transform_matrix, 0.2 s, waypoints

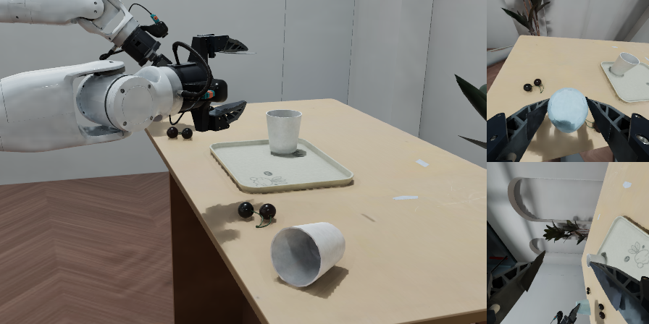R 504 -140 208, 85 52 0, 0 0 -100, 80. L 476 365 116, 73 -17 -67, -11 -99 12, 62. Camera 226 -1165 387, 25 92 -30, 97 -26 0
right matrix: 0.520 -0.002 0.854 0.504 -0.854 -0.003 0.520 -0.140 0.002 -1.000 -0.004 0.208; gripper: 0.080
left matrix: 0.678 -0.114 0.726 0.476 0.011 -0.986 -0.165 0.365 0.735 0.120 -0.668 0.116; gripper: 0.062

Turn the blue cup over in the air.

right matrix: 0.504 -0.001 0.864 0.502 -0.864 -0.006 0.504 -0.143 0.004 -1.000 -0.004 0.206
left matrix: 0.631 -0.078 0.772 0.488 0.221 -0.936 -0.274 0.299 0.744 0.343 -0.573 0.132; gripper: 0.040
